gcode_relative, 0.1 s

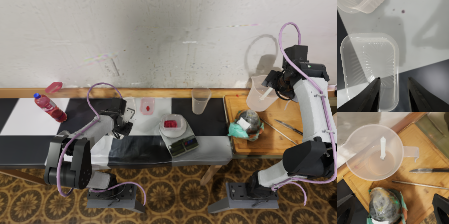R 356 -412 293, 42 -37 -83, -65 -76 1, 89. L 290 284 66, 31 4 -95, -34 -93 -15, 32. Camera -120 44 883, 53 2 -85, 0 -100 -2

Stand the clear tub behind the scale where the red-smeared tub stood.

T1 G91 G1 X0.0 Y0.0 Z0.0 A0.0 B0.0 C0.0 S89.6
T2 G91 G1 X-3.0 Y1.7 Z-8.3 A0.1 B1.0 C0.1 S32.3
